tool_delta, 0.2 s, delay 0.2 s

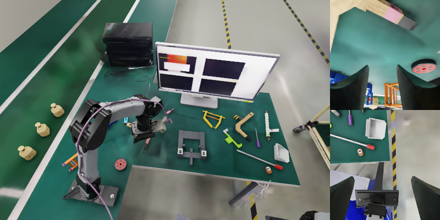R 601 541 311, 8 88 47, 98 1 -18, 87. L -147 811 447, -13 99 -4, 25 0 -97, 42. Camera 869, 0 79 61, 100 0 0

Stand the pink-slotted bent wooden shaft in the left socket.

L514486497502500515499
